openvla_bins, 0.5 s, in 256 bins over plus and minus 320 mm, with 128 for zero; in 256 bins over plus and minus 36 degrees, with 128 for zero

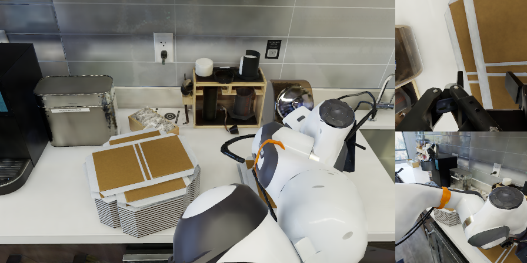R 298 80 978, 8 34 94, -19 93 -32, 55. Camera 777, 2 -79 -62

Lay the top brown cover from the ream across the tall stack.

128 163 101 148 100 102 159
